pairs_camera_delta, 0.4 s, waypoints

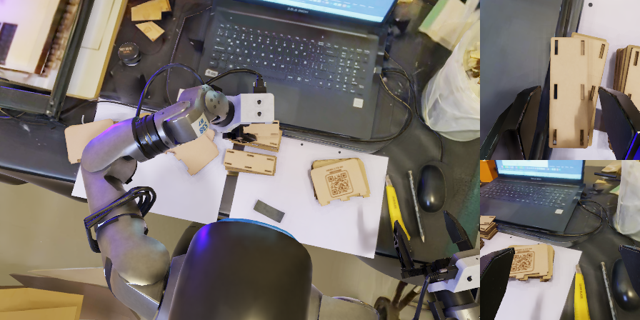R 300 102 607, -20 -89 40, 98 -17 10, 82. L 26 -67 726, 53 13 84, 0 99 -15, 46. Camera 761, 1 -16 -99

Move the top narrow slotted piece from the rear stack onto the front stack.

R: position x=+0 y=+0 z=+0 | L: position x=-1 y=+3 z=+14 rotation rx=-0.1 ry=-0.3 rz=-0.2 grip=-1
